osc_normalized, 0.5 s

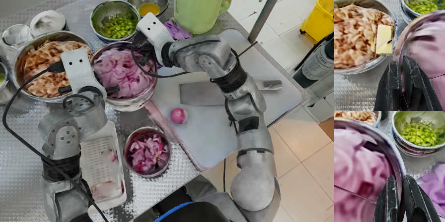R 432 -161 156, 79 27 -55, 32 -95 0, 6. L 429 -16 168, 79 -26 -55, -31 -95 0, 4. Camera 103 -11 618, 30 -21 -93, -57 -82 0

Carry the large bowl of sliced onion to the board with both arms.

[-0.115, -0.335, 0.001, 0.008, 0.004, -0.129, 1.00, -0.045, -0.333, 0.000, 0.011, 0.004, -0.127, 1.00]
